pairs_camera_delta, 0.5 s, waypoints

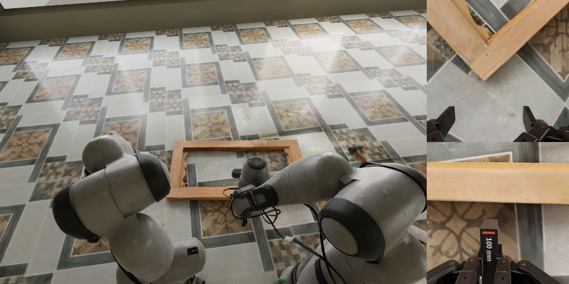R 138 295 1047, -4 64 77, 100 1 4, 18. L -279 222 1054, 37 69 62, 69 25 -68, 89. Camera 1091, -2 -63 -77

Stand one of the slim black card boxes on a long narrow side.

R: position x=+5 y=+35 z=+34 rotation rx=+0.5 ry=+2.7 rz=-2.1 grip=-10 | L: position x=-175 y=+76 z=-22 rotation rx=+9.5 ry=+2.1 rz=+22.6
